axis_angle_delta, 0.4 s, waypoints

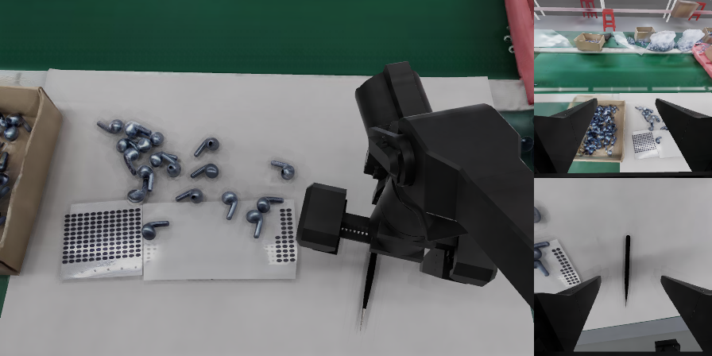R 262 -170 36, -1 0 -100, -21 -98 1, 86. L 352 231 281, 77 -1 -63, -1 -100 0, 86. Camera 91 -48 612, 41 1 -91, 2 -100 0

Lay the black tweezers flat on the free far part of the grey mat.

right position: 0.2 0.2 -0.4; rotation: -0.13 0.99 -0.03 0.4; gripper: 2.7
left gripper: 8.6
